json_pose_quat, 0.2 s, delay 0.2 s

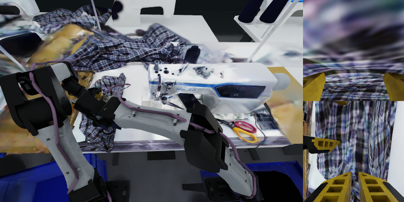R 276 266 68, 41 35 -84, 7 -93 -36, 9. L 375 330 22, -6 -43 -90, 99 -17 1, 80. Camera 17 78 577, 57 -4 -82, -4 -100 3
{"right": {"position": [0.276, 0.266, 0.068], "rotation": [0.185, -0.960, 0.004, -0.212], "gripper": 0.009}, "left": {"position": [0.375, 0.330, 0.022], "rotation": [0.148, 0.745, 0.628, -0.167], "gripper": 0.080}}

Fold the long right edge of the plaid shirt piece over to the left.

{"right": {"position": [0.279, 0.293, 0.042], "rotation": [0.186, -0.958, -0.020, -0.216], "gripper": 0.000}, "left": {"position": [0.372, 0.331, 0.015], "rotation": [0.137, 0.746, 0.628, -0.173]}}
